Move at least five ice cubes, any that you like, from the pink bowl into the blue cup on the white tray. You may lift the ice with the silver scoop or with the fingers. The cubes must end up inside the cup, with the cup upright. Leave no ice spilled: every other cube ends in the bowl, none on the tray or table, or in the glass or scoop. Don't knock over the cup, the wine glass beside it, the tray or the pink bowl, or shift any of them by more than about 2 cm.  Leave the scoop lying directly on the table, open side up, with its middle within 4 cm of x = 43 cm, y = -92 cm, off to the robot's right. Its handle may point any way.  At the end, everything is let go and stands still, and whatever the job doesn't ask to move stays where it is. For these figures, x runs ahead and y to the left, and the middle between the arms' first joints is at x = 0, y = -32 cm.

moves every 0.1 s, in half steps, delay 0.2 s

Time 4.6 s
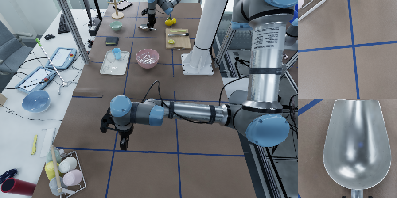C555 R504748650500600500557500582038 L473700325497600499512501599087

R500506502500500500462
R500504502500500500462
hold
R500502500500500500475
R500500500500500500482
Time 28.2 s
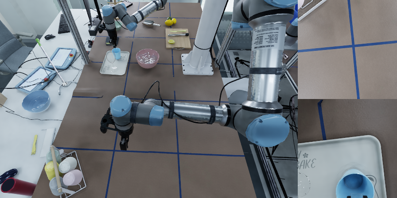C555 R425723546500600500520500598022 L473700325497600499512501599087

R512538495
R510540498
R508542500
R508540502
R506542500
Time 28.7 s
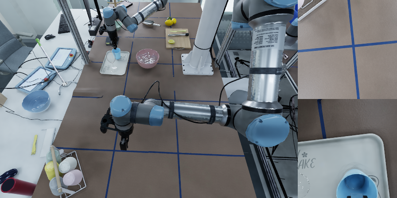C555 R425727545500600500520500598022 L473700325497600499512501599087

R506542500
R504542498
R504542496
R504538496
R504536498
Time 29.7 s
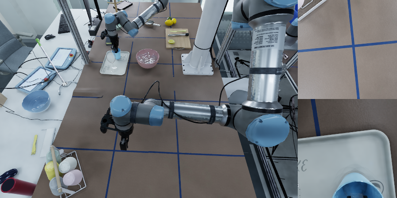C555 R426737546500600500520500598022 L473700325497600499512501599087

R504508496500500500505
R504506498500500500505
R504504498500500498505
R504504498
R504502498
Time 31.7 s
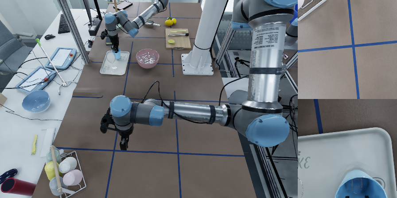C555 R426734544501600500520500598026 L473700325497600499512501599087

R496450506
R496454506
R498454506500500502509
R498454506500500502509
R498452506500500502509
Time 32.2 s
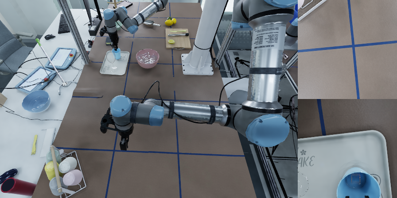C555 R426727544501600500520500598026 L473700325497600499512501599087

R496452506500502500509
R496454506
R496466506
R496476506
R496486506
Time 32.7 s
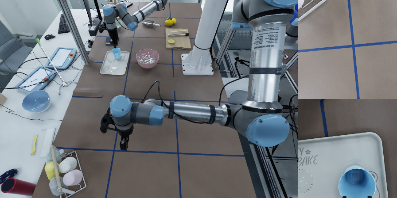C555 R427720545500600500520500598036 L473700325497600499512501599087

R496492506
R496496506
R496498504
R498498504
R498500504
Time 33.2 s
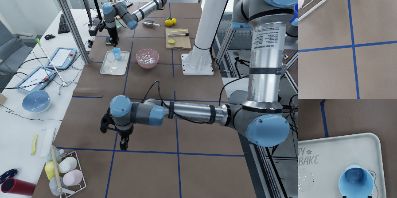C555 R426719545500600500520500598036 L473700325497600499512501599087

hold
hold
hold
hold
hold
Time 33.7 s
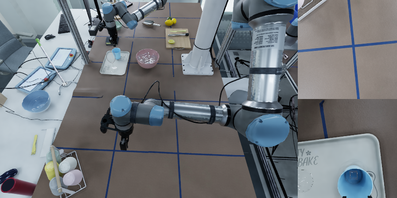C555 R426719545500600500520500598036 L473700325497600499512501599087

R510504494502498500500
R533512480504496502500
R570524461506492504500
R619538437508486506500
R667546420510482508500
R710546410513478511500
R746538411513476513500
R701526433509482512500
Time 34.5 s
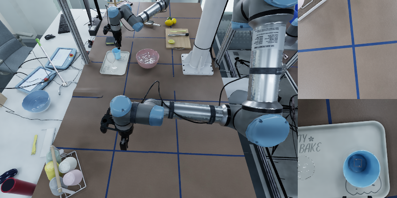C555 R441723538497600504514497599036 L473700325497600499512501599087

R718512440509480512500
R730498454507478514500
R753484463505476514500
R701484475503482512500
R702472487503482512500
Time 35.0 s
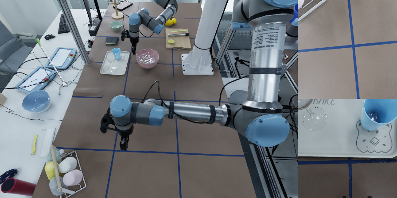C555 R475726528490599508504492600036 L473700325497600499512501599087

R690464497501482512500
R682456506501484512500
R661456511498484510500
R625462512498488508500
R583474510498492506500
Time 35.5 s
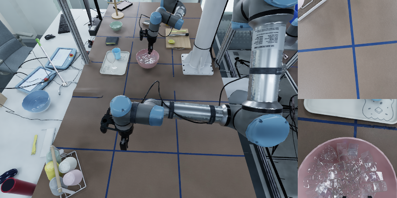C555 R504721527483598508495491600036 L473700325497600499512501599087

R548484506
R526492503
R514496499
R508498500
R506500498
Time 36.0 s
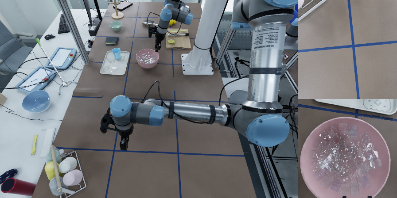C555 R514718528480598506492492599036 L473700325497600499512501599087

hold
hold
hold
hold
hold
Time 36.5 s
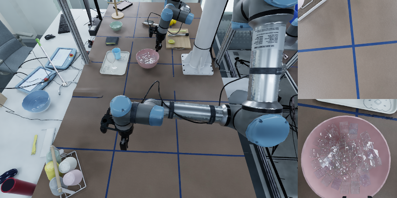C555 R515718528480598506492492599036 L473700325497600499512501599087

hold
R496508502
R494516504
R492524504498500498500
R490530506
R490534506
R490534506498498498500
R490536506
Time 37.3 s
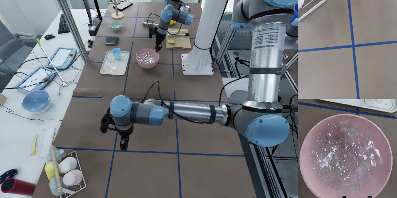C555 R514720528481598505492493599036 L473700325497600499512501599087

R490536506
R490536504
R490536504
R490536504
R490536504
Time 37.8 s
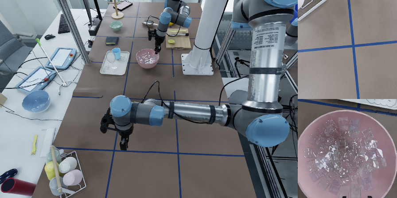C555 R513726529481598505491494599036 L473700325497600499512501599087

R490536504
R490534504
R492532504
R492530502
R492528502
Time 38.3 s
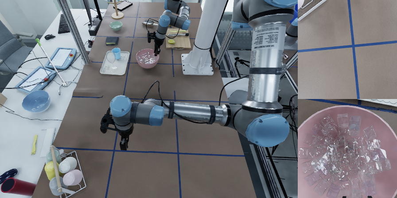C555 R512731529481598505491494599036 L473700325497600499512501599087

R492526502
R494522502
R494518502
R496514502
R496510502
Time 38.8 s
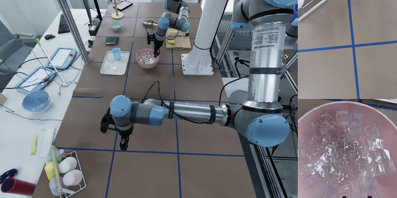C555 R511735529481598505491494599036 L473700325497600499512501599087

R498506502498500500464
R498504502498500500464
R498504502498500500464
hold
R498500502500500500478
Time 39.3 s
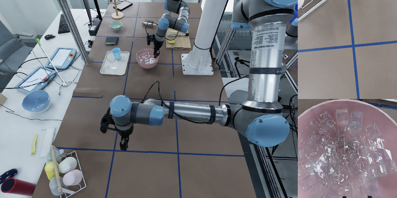C555 R511736529481598504491494599022 L473700325497600499512501599087

R498500502500500500478
R498500502500500500478
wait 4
R498496502
R498492500
R496484500
R496476500
R492466498
R490458494
